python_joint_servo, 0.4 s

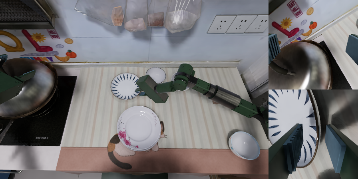R joints -16 71 16 -89 69 63 98, 549 -27 35, 32 52 -79, -40 -68 -61, 29. L joints -13 56 -47 -124 -73 123 -39, 456 365 372, 79 -3 -61, -34 -85 -41, 86. Camera 183 -15 718, 49 2 -87, 2 -100 -1
right.servo_j([-0.282, 1.236, 0.278, -1.556, 1.208, 1.093, 1.709])
right.gripper.move(0.029)
left.servo_j([-0.220, 0.971, -0.826, -2.167, -1.266, 2.139, -0.673])
left.gripper.move(0.086)

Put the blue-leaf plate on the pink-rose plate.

right.servo_j([-0.287, 1.244, 0.277, -1.546, 1.202, 1.088, 1.705])
right.gripper.move(0.030)
